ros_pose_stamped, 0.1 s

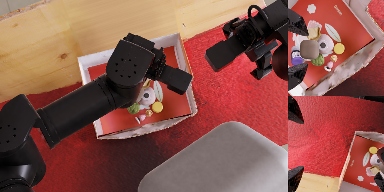R 344 -255 190, 0 0 -100, 97 24 0, 92. L 373 15 61, -12 12 -99, -71 68 17, 63. Camera 152 61 1158, 18 -6 -98, -32 -95 0
right_pose: {position: {x: 0.3437, y: -0.2554, z: 0.1902}, orientation: {x: 0.617, y: 0.787, z: -0.001, w: 0.000}}
right_gripper: {position: 0.0924}
left_pose: {position: {x: 0.3729, y: 0.0151, z: 0.0614}, orientation: {x: 0.389, y: -0.917, z: -0.080, w: 0.033}}
left_gripper: {position: 0.0627}

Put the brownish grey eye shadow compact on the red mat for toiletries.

right_pose: {position: {x: 0.3437, y: -0.2554, z: 0.1902}, orientation: {x: 0.617, y: 0.787, z: -0.001, w: 0.001}}
left_pose: {position: {x: 0.3724, y: 0.0170, z: 0.0487}, orientation: {x: 0.390, y: -0.917, z: -0.081, w: 0.031}}
left_gripper: {position: 0.0621}
